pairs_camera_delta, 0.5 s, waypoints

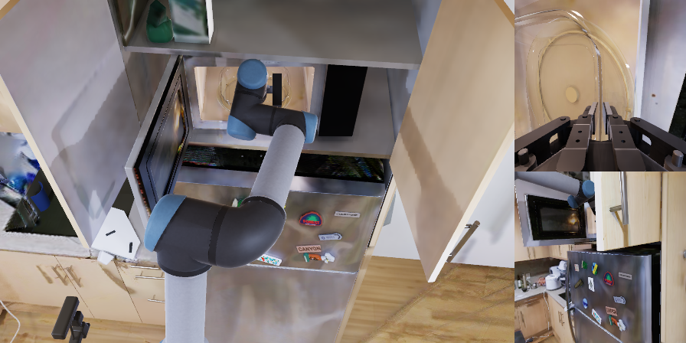R -9 -206 1459, 1 13 99, -1 99 -13, 8. Camera 1336, 0 -64 -77

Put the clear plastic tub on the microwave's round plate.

position x=-2 y=+1 z=+8 rotation rx=+0.1 ry=+0.0 rz=+0.1 grip=-8
